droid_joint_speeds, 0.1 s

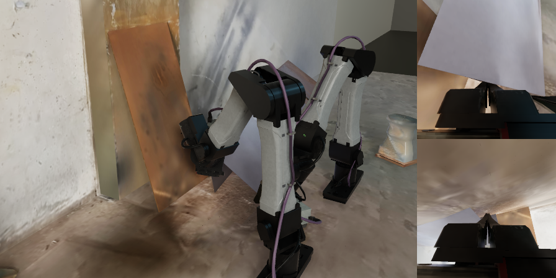R joints 76 94 40 -27 27 -84, 167 3 22, 48 5 -88, 31 92 22, 0. L joints -22 96 41 16 42 31, 316 -7 70, 29 -84 -47, -95 -30 -4, 0. Camera -260 922 631, 50 -78 -39, -84 -54 -1

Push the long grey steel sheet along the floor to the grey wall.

[-0.05, -0.03, -0.04, -0.05, 0.02, 0.07, 1.00, -0.06, 0.08, 0.06, 0.10, -0.02, -0.07, 1.00]
